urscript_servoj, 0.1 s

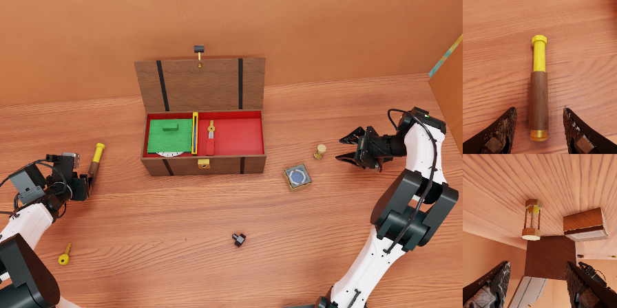R joints -33 135 113 -76 -47 76, 429 -383 105, 33 65 -68, -91 40 -5, 50. L joints 25 108 59 -3 24 28, 433 382 65, 69 -13 -72, -18 -98 0, 50. Camera 62 -36 909, 43 -3 -90, -9 -100 -1
servoj([-0.5694, 2.3536, 1.9757, -1.3263, -0.8132, 1.3280]) # right
rq_move(122) # right
servoj([0.4436, 1.8795, 1.0306, -0.0567, 0.4229, 0.4826]) # left
rq_move(124) # left

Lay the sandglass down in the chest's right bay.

servoj([-0.5834, 2.4202, 2.0516, -1.3592, -0.8579, 1.3628]) # right
rq_move(121) # right
rq_move(122) # left
